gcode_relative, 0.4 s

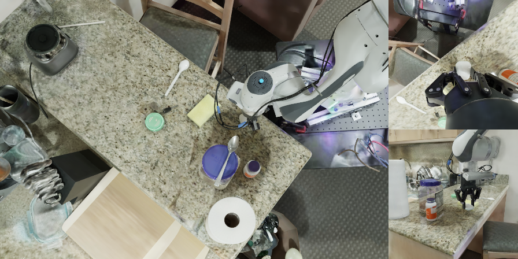R 385 159 55, -5 -2 -100, -18 98 -1, 45. Camera 601 573 1401, -1 -27 -96, -100 4 0

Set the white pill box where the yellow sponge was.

G91 G1 X-36.3 Y30.2 Z-4.0 A0.0 B0.1 C4.3 S4.2
